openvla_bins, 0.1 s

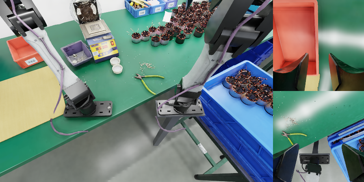R 233 -317 492, -5 9 99, 100 0 5, 87. L -557 -308 694, -28 20 94, 80 -49 34, 40. Camera 544, 2 -54 -84

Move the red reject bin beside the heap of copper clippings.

128 128 128 128 128 128 255 128 134 137 128 128 127 116
